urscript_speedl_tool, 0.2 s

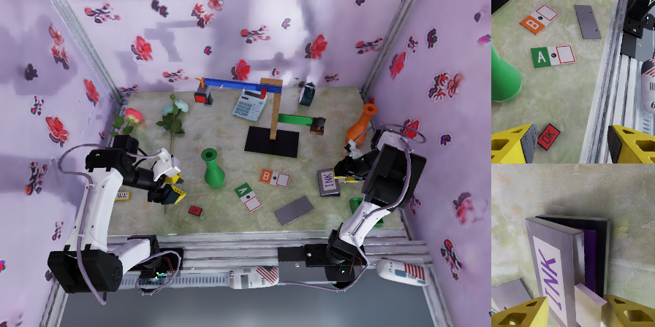R 332 884 461, -48 88 2, 88 48 -2, 37. L -208 717 344, 76 65 7, 27 -22 -94, 50. Camera 942, -2 86 51, 100 2 0

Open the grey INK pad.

speedl(in_tool([-0.001, -0.045, -0.023, -0.24, 0.01, 0.01]), a=5) # right
rq_move(157) # right
speedl(in_tool([0.000, 0.000, 0.000, 0.00, 0.00, 0.00]), a=5) # left
rq_move(119) # left
